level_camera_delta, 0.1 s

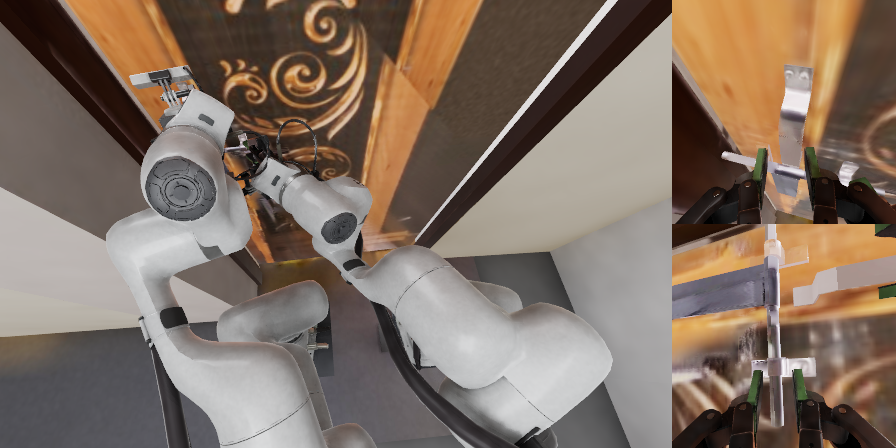R -185 548 445, -62 30 73, -5 -94 34, 30. L -271 451 420, -34 54 77, 92 1 40, 37. Camera 1610, 4 91 42, 100 -4 0

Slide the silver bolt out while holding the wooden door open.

R507502498501500499501 L501498504500501499501
